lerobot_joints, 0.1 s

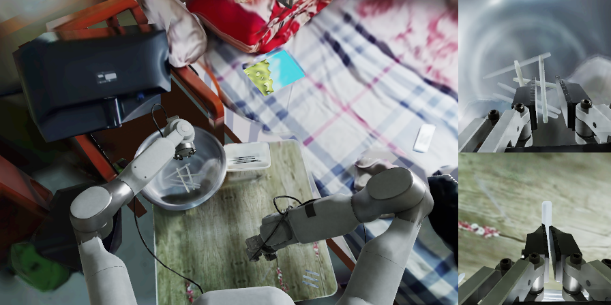R joints 35 57 -111 117 44 -42 -19, 280 -125 73, 0 1 -100, 94 35 0, 7. L joints -16 -68 66 -57 -150 33 -62, 654 155 128, 16 5 -99, 27 -96 0, 18. Camera 75 16 1336, 44 -3 -90, -6 -100 0
{"right_j1.pos": 35.0, "right_j2.pos": 57.1, "right_j3.pos": -110.5, "right_j4.pos": 117.5, "right_j5.pos": 43.5, "right_j6.pos": -41.7, "right_j7.pos": -19.2, "right_grip.pos": 7, "left_j1.pos": -16.4, "left_j2.pos": -68.2, "left_j3.pos": 66.1, "left_j4.pos": -56.8, "left_j5.pos": -150.3, "left_j6.pos": 32.5, "left_j7.pos": -62.3, "left_grip.pos": 18}

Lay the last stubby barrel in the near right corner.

{"right_j1.pos": 36.0, "right_j2.pos": 51.3, "right_j3.pos": -114.4, "right_j4.pos": 119.7, "right_j5.pos": 46.6, "right_j6.pos": -41.6, "right_j7.pos": -14.1, "right_grip.pos": 0, "left_j1.pos": -16.4, "left_j2.pos": -68.2, "left_j3.pos": 66.1, "left_j4.pos": -56.8, "left_j5.pos": -150.3, "left_j6.pos": 32.5, "left_j7.pos": -62.3, "left_grip.pos": 19}
